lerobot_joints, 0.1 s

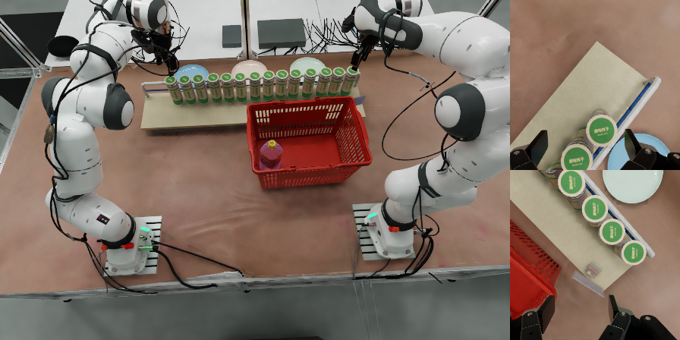R joints -8 -3 18 -111 0 109 -36, 539 -433 346, 0 0 -100, 71 -70 0, 66. L joints -29 31 17 -74 -3 93 -142, 631 356 288, -17 18 -97, 78 62 -3, 89. Camera -293 11 1165, 44 -1 -90, -6 -100 -2
{"right_j1.pos": -8.3, "right_j2.pos": -3.1, "right_j3.pos": 17.7, "right_j4.pos": -111.1, "right_j5.pos": 0.4, "right_j6.pos": 109.1, "right_j7.pos": -36.5, "right_grip.pos": 74, "left_j1.pos": -28.8, "left_j2.pos": 31.0, "left_j3.pos": 17.2, "left_j4.pos": -73.8, "left_j5.pos": -3.0, "left_j6.pos": 92.7, "left_j7.pos": -142.4, "left_grip.pos": 100}

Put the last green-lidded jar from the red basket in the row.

{"right_j1.pos": -8.3, "right_j2.pos": -3.1, "right_j3.pos": 17.7, "right_j4.pos": -111.1, "right_j5.pos": 0.4, "right_j6.pos": 109.1, "right_j7.pos": -36.5, "right_grip.pos": 74, "left_j1.pos": -30.7, "left_j2.pos": 24.6, "left_j3.pos": 17.8, "left_j4.pos": -82.0, "left_j5.pos": 0.2, "left_j6.pos": 94.5, "left_j7.pos": -143.1, "left_grip.pos": 100}
